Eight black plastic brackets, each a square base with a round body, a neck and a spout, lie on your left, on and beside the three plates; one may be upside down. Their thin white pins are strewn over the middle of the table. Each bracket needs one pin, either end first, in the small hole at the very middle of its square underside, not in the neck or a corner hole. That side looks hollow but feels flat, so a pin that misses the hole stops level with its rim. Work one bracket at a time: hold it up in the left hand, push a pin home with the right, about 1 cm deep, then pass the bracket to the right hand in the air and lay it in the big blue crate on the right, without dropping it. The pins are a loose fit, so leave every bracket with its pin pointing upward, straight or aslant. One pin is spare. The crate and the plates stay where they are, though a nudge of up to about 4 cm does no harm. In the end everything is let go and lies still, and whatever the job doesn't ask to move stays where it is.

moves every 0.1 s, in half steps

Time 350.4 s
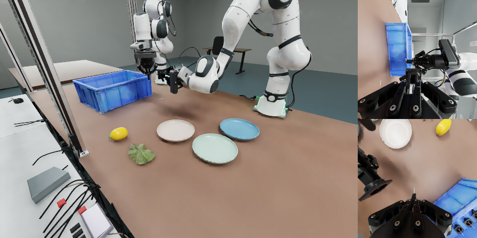C530 R453572501502600498401501483001e461465615 L476562491425500566500400500018e602471469

R530436504504490503499
R521444506503492505499
R515454509503494505499
R511460508505496505499
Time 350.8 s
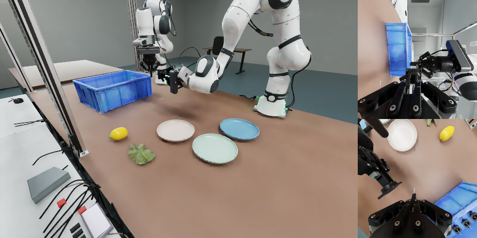C530 R457567499502600498402502479001e462465616 L476562491425500566500400500018e602471469

R509466508505496505499
R509468506505498505499
R505472505503498505499
R506476503503500505499
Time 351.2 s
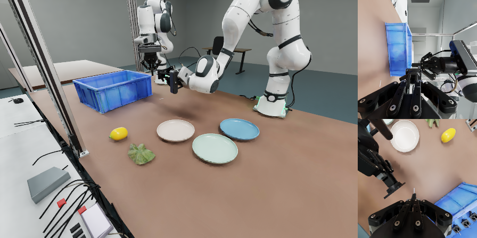C530 R459565498502600498402502478001e462465615 L476562491425500566500400500018e602471469

R506478501503500505499
R503480505505500505499
R503480507505500505499
R501480508503502505499
